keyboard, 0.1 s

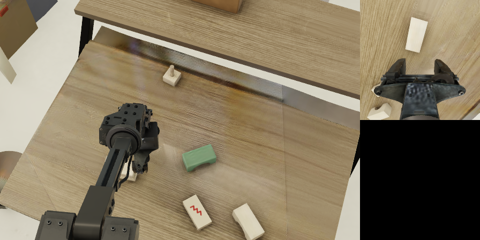R -74 776 326, 0 100 1, -5 -1 100, 53. Camera 847, 0 89 45, 100 0 0

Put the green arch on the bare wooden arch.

> d22 w3 q4
